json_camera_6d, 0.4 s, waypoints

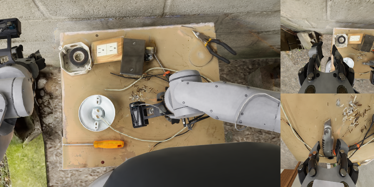R 80 42 1054, -12 17 98, -18 -97 15, 51. L -279 -96 906, -7 -44 90, 99 -13 2, 27. Camera 1065, 0 -16 -99
{"right": {"position": [0.080, 0.042, 1.054], "rotation": [-0.976, 0.159, -0.149, -0.181, -0.972, 0.148], "gripper": 0.051}, "left": {"position": [-0.279, -0.096, 0.906], "rotation": [-0.106, -0.891, -0.442, 0.992, -0.126, 0.017], "gripper": 0.027}}

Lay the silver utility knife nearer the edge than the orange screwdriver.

{"right": {"position": [0.079, 0.044, 1.055], "rotation": [-0.976, 0.160, -0.150, -0.183, -0.972, 0.151], "gripper": 0.052}, "left": {"position": [-0.279, -0.096, 0.906], "rotation": [-0.105, -0.891, -0.442, 0.992, -0.126, 0.017], "gripper": 0.027}}
